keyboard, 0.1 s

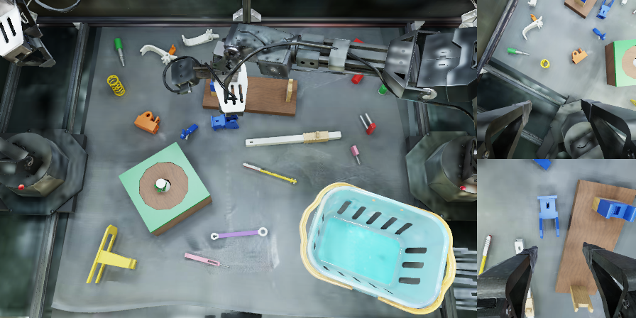R -32 757 392, -11 99 1, -8 -2 100, 48. L -360 579 410, 23 97 11, 46 -1 -89, 62. Camera 862, -2 95 32, 100 2 0

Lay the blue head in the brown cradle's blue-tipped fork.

R> f1 x1
